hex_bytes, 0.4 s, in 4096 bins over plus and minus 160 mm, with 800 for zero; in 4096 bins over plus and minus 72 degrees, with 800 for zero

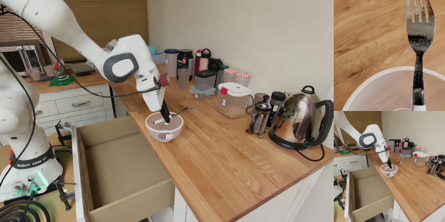R 4 381 636, 39 92 -3, -7 -1 -100, 14. Camera 484, 0 48 88, 100 0 0

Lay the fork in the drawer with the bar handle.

69A7AB5467D1777853FFF
